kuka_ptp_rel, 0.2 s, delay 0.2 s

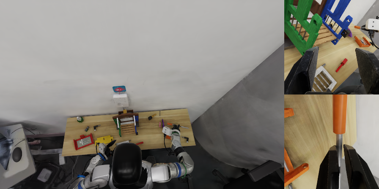R joints -20 -57 40 9 -13 28 3, 301 -316 69, 71 -20 -68, 66 -15 74, 7. L joints 22 49 -23 -12 -49 -22 -27, 170 106 145, 68 -70 -21, -59 -70 42, 45. Camera 30 -40 1205, 43 -2 -90, -1 -100 2

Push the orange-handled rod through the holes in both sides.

R: PTP_REL {A1 1.12, A2 1.47, A3 6.24, A4 -3.28, A5 -10.56, A6 0.75, A7 -5.06}
R: GRIP(0.0)
L: PTP_REL {A1 -6.99, A2 -4.34, A3 -4.52, A4 3.03, A5 2.73, A6 7.56, A7 1.70}
L: GRIP(45.0)
